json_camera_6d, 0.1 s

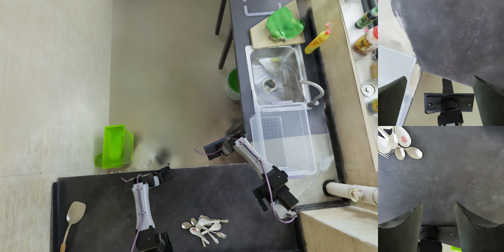R -120 543 978, 21 58 79, -90 43 -7, 43. L 372 321 1012, 20 57 80, -90 42 -8, 87. Camera 1348, 0 -17 -99
{"right": {"position": [-0.120, 0.543, 0.978], "rotation": [0.379, 0.692, -0.615, -0.901, 0.427, -0.074], "gripper": 0.043}, "left": {"position": [0.372, 0.321, 1.012], "rotation": [0.382, 0.703, -0.601, -0.903, 0.421, -0.082], "gripper": 0.087}}

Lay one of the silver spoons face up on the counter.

{"right": {"position": [-0.093, 0.554, 1.002], "rotation": [0.351, 0.717, -0.603, -0.916, 0.398, -0.060], "gripper": 0.036}, "left": {"position": [0.372, 0.321, 1.012], "rotation": [0.382, 0.703, -0.601, -0.903, 0.421, -0.082], "gripper": 0.087}}
